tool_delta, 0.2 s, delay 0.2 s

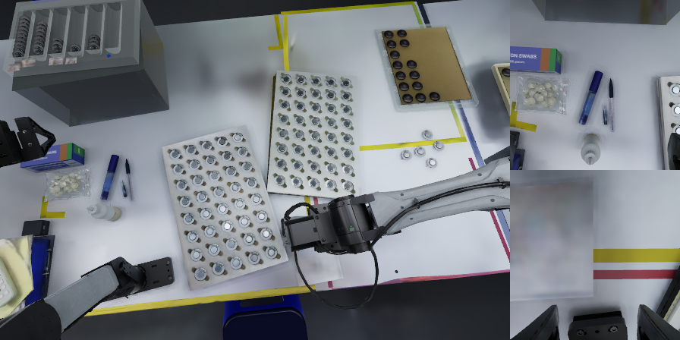R 157 651 43, 3 100 3, -12 -2 99, 51. L -432 424 179, -10 88 46, 97 -1 23, 98. Camera 743, -1 96 29, 100 1 0

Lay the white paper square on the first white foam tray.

R509494519502504495499
